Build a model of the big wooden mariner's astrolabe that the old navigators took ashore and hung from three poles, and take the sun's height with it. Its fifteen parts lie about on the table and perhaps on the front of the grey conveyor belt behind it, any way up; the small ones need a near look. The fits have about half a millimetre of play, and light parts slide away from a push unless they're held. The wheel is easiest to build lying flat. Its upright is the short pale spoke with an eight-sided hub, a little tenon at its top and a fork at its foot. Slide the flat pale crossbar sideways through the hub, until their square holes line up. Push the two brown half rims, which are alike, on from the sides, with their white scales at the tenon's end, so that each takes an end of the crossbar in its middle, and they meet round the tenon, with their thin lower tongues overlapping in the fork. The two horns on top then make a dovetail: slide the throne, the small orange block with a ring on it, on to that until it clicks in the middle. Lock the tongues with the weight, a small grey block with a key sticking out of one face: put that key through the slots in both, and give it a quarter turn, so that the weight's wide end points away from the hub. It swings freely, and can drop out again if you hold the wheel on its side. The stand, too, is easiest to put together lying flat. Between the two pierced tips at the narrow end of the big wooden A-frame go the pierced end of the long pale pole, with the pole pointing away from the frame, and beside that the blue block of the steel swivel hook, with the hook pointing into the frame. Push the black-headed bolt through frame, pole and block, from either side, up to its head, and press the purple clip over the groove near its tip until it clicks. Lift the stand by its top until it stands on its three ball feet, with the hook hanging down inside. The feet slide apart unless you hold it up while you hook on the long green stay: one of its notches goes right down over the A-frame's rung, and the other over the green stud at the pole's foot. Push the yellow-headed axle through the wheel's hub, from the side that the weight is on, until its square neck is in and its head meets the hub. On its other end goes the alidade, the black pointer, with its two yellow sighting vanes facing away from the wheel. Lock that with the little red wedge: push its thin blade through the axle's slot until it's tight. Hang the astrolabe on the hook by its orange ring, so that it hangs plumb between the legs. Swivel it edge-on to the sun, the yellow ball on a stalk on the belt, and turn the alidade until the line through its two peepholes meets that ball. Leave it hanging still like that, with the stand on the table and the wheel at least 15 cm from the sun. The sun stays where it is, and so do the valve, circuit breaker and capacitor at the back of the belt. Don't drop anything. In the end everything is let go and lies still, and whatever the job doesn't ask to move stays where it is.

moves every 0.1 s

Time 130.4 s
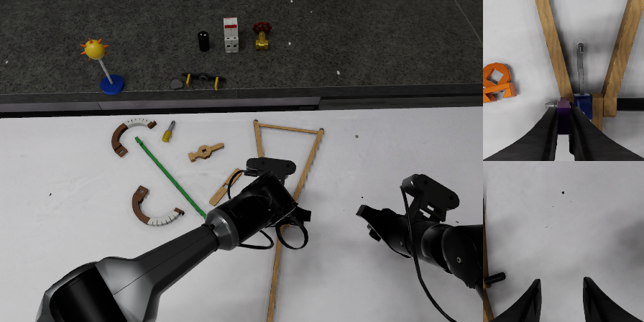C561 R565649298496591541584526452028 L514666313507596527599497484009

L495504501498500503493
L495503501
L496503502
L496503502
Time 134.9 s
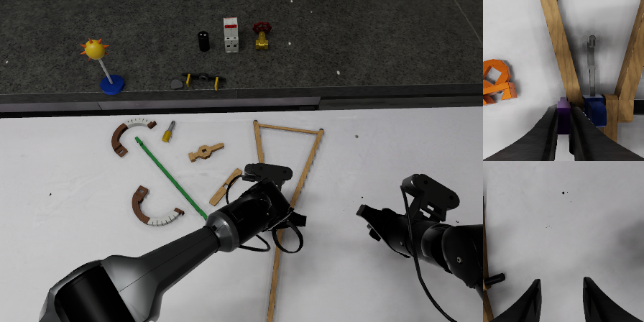C561 R565649298496591542584526452028 L513671313506596526598499482009

L496511497497499503493
L497510497497499503493
L497509497498500502493
L497509497
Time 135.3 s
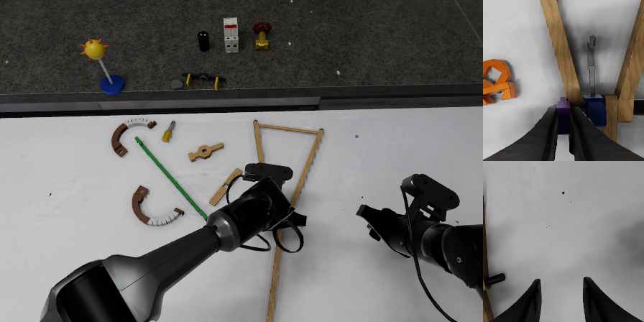C561 R565649298496591541584526452028 L513671313505596526598499483009

L497509497
L497509497
L497508497
L497508497
L497508497
L497508497
L497508497
L497508497
L498508497
L498506498
L499504499499500501493
L500502499500500500493
L501501500
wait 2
L500501500500500500514
L500501500500500500507
hold
L502495501
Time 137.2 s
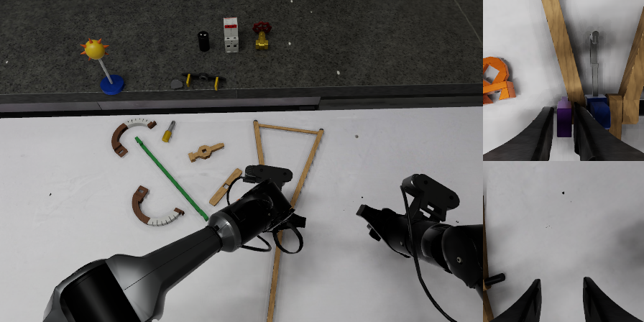C561 R565649298496591541584526452028 L512673312505597525598500482015

L501495501
L501495501
L501496501
L501489499
L500482497
L497470496500501499500
L494457496500502498500
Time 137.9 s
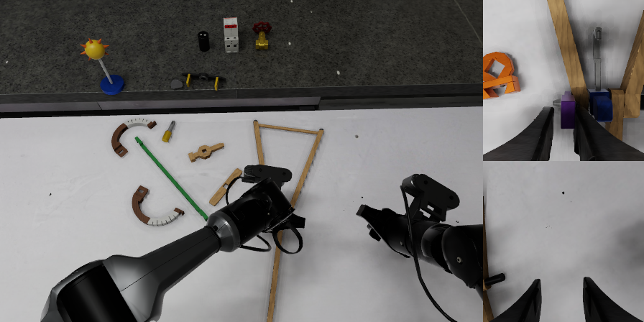C561 R565649298496591541584526452028 L511670311503597524598501482015

L487455506500509497500
L480458515500515496500
L482471517500512497500
L479476520500514497500
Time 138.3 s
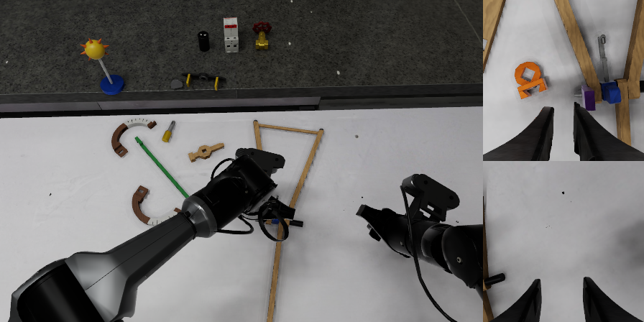C561 R565649298496591541584526452028 L506661314508597521595499470015

L477478522500517496500
L475477526501522494500
L474477529502522493500
L475480530503523492540
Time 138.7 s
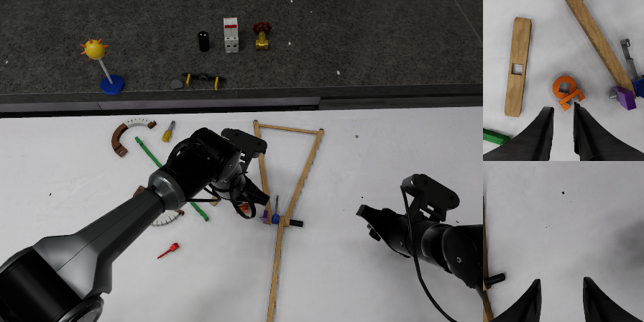C561 R565649298496591541584526452028 L497658322516597516586494450023

L477483530504523492540
L478485533506523491532
L479487535508522490512
L480492537509521490500
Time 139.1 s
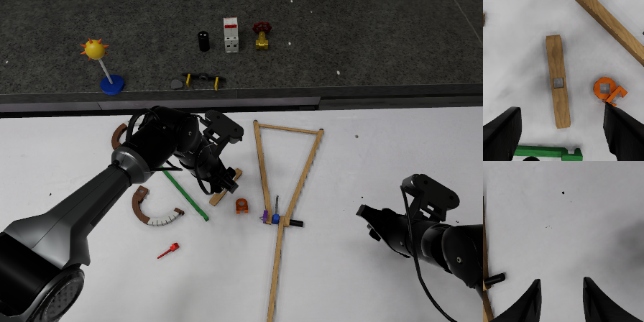C561 R565649298496591541584526452028 L487657332526596513570491429061

L481496538510519490500
L489495531509513491500
L490495531510512491500
L490495532510511491500
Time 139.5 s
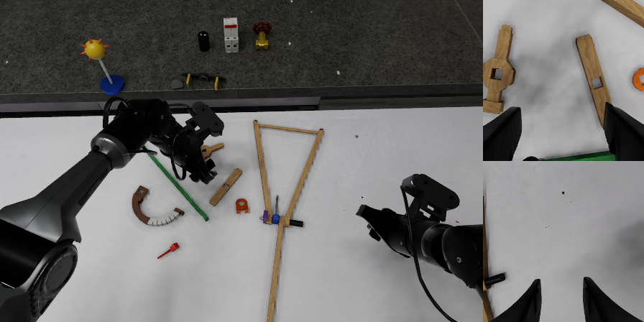C561 R565649298496591541584526452028 L480660340534593513556491418061

L490495532510511491500
L490495530510509492500
L494493525509506492500
L497491522508505493500
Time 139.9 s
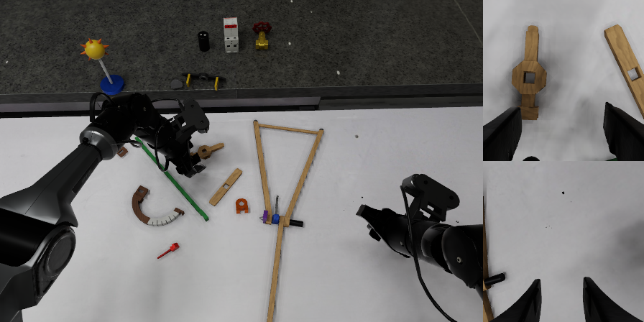C561 R565649298496591541584526452028 L474664346538591514546494412061

L499490519507503493500
L500488517507502493500
L502487515506501493500
L502487515506501493500
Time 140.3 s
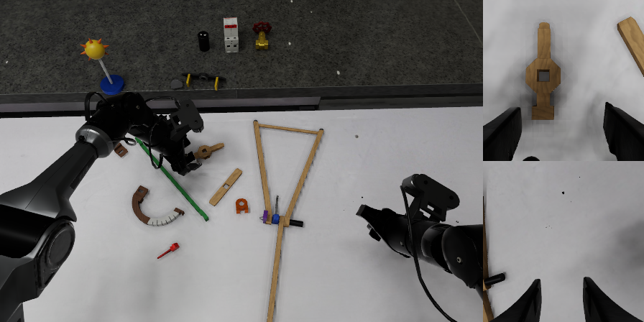C561 R565649298496591541584526452028 L472666349541590515542496409061

L503487515506500494500
L502487515506500494500
L503486514506500494500
L504485512505499494500
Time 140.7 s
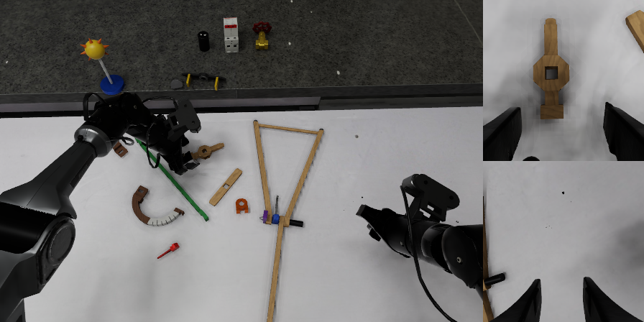C561 R565649298496591541584526452028 L471668350541590515540497408061

L506483511504498494500
L507482510504498494500
L507482509504498494500
L506482508504498494500
